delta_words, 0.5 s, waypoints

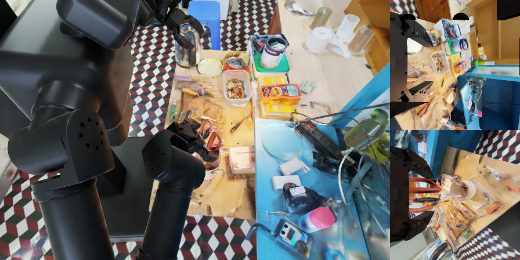R 51 677 374, 48 77 42, -53 -12 84, 104. L 28 648 856, 76 57 -31, -39 2 -92, 108. Camera 929, 0 85 52, 100 0 0

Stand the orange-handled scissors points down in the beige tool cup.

R right 9 down 81 near 2 tipaway 1 ccw 1 tipleft 6 close 25
